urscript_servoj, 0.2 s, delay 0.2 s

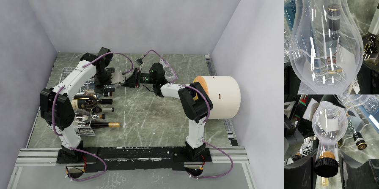R joints 29 113 64 48 -55 43, 341 67 186, 9 100 -1, 72 -7 -69, 30. L joints -24 101 93 -70 2 65, 341 189 162, 19 -11 -98, -98 -4 -18, 82. Camera -189 1 931, 52 -4 -85, -1 -100 4
servoj([0.5146, 1.9670, 1.1146, 0.8369, -0.9675, 0.7519]) # right
rq_move(165) # right
servoj([-0.4239, 1.7590, 1.6148, -1.2134, 0.0265, 1.1386]) # left
rq_move(13) # left

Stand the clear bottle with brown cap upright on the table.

servoj([0.3689, 1.6706, 1.1915, 0.1794, -1.0007, 0.4995]) # right
rq_move(255) # right
servoj([-0.5245, 1.7476, 1.8263, -1.1439, 0.1767, 0.9559]) # left
rq_move(135) # left
